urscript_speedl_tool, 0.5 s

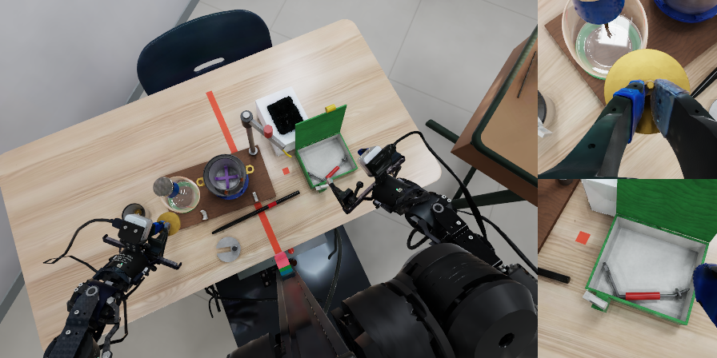R 173 580 145, -53 62 59, 74 0 67, 92. L -234 607 17, 25 71 65, 94 -3 -33, 7. Camera 770, 0 98 20, 100 0 0

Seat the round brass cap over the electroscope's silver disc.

speedl(in_tool([0.000, 0.000, 0.000, 0.00, 0.00, 0.00]), a=5) # right
rq_move(0) # right
speedl(in_tool([0.124, -0.054, 0.019, -0.04, -0.04, 0.04]), a=5) # left
rq_move(255) # left
